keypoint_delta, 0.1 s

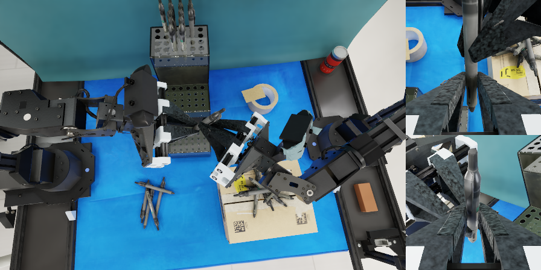R 7 392 139, -81 -3 58, 53 36 77, 8. L -19 416 140, 86 50 8, 9 0 -100, 9. Camera 779, 0 96 29, 100 0 0

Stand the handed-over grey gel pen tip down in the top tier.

R500500500505503507496497494 L500500500501500486499500514
